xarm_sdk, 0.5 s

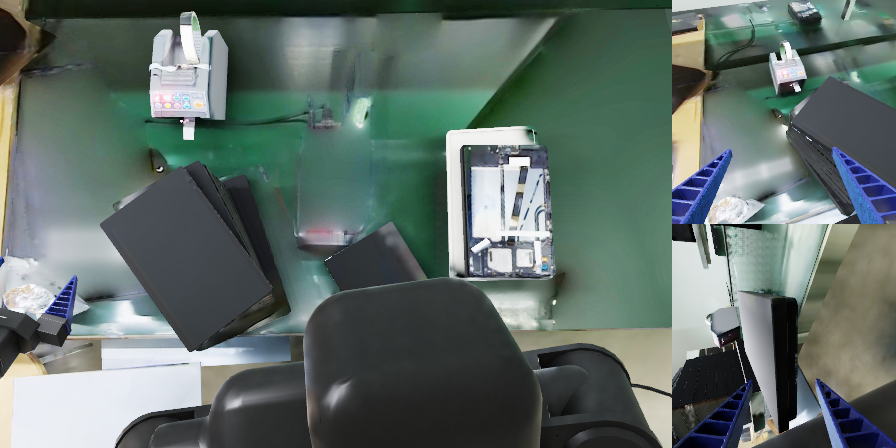R 31 -138 24, 85 34 -40, -37 -15 -92, 63. L 251 414 357, 76 -32 -57, -38 -92 1, 103. Camera 133 22 1122, 16 -2 -99, -15 -99 0
right.set_servo_cartesian([30.9, -137.7, 23.6, -113.7, 0.0, -68.5])
right.set_gripper_position(521)
left.set_servo_cartesian([250.7, 413.5, 357.3, 179.3, -55.5, -21.9])
left.set_gripper_position(850)

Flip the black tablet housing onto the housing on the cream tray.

right.set_servo_cartesian([64.1, -128.2, 8.8, -113.7, 0.0, -68.0])
right.set_gripper_position(518)
